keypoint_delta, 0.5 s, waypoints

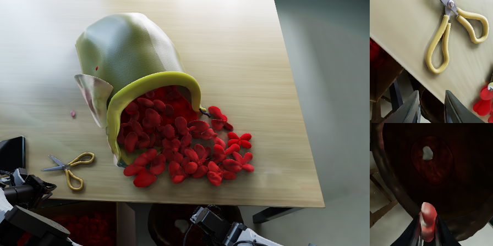R 99 934 64, -20 97 16, 62 -1 78, 16. L -457 815 181, 26 90 34, 53 -43 73, 27. Camera 916, 1 88 48, 100 -1 0

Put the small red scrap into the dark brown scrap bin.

R498592497502500503494500495 L500500500502498503497502497
